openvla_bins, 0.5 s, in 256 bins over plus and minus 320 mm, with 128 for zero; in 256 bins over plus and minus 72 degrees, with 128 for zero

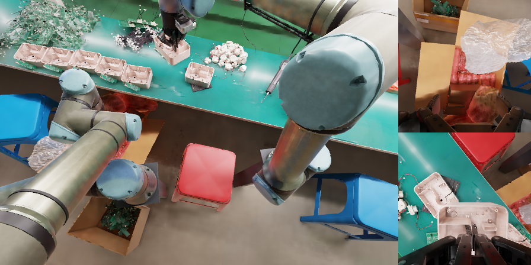R -96 -336 730, -7 35 94, -79 56 -26, 3. L -412 -44 777, -28 29 92, -93 -30 -18, 87. Camera 790, 7 -35 -94

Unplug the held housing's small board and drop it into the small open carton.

165 136 169 128 120 111 0 128 128 128 128 128 128 255
